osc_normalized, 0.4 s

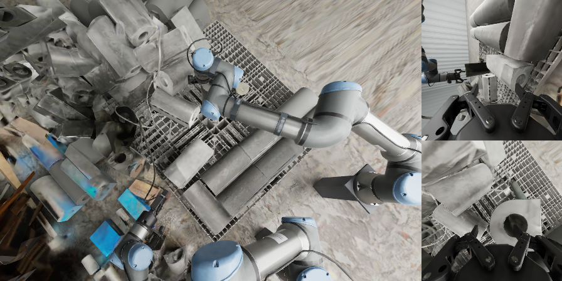R 881 41 271, 19 -13 -97, -53 -85 1, 87. L 553 511 228, 33 -82 -46, -17 43 -89, 88. Camera 458 331 1204, 17 -14 -97, -61 -79 1

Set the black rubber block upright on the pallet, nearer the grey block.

[0.002, 0.002, -0.022, 0.000, 0.000, 0.000, -1.00, 0.000, 0.000, 0.000, 0.000, 0.000, 0.000, -1.00]
